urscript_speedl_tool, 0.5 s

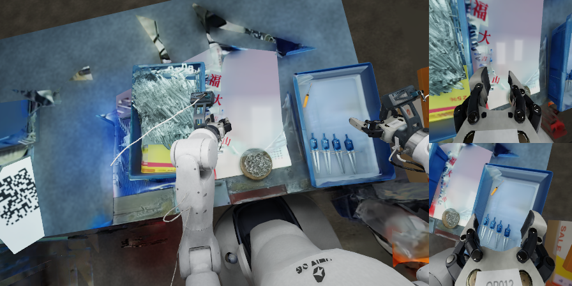R 374 709 163, -38 69 62, 91 16 38, 96. L -47 774 166, 21 83 52, 97 -25 0, 39. Camera 896, -9 99 12, 100 9 0

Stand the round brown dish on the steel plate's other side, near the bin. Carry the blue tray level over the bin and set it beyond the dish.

speedl(in_tool([-0.129, 0.157, -0.055, 0.02, -0.28, 0.33]), a=5) # right
rq_move(132) # right
speedl(in_tool([-0.195, 0.058, -0.053, -0.42, -0.39, -0.25]), a=5) # left
rq_move(190) # left
